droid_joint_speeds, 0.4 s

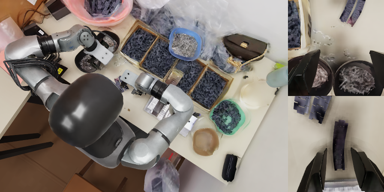R joints -91 -24 82 -7 72 70 4, 200 8 18, -1 16 -99, 100 -1 -1, 33. L joints -47 97 -43 -27 -30 23 -64, 203 178 99, -3 -37 -93, -100 8 0, 70. Camera 83 -95 848, 12 8 -99, 56 -83 0

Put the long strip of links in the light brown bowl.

[0.02, 0.01, 0.07, 0.04, -0.03, -0.08, 0.01, 0.59, 0.00, 0.00, 0.00, 0.00, 0.00, 0.00, 0.00, 0.14]
